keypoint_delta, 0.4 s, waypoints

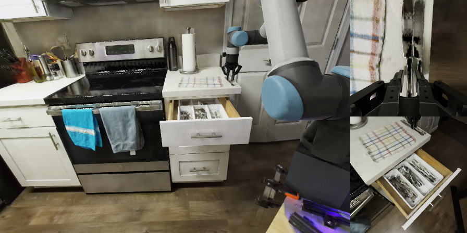R 347 326 1138, 0 100 0, 100 0 -2, 20. Camera 355, -3 46 89, 100 6 0

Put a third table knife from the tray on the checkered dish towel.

R500479499504500500495500501
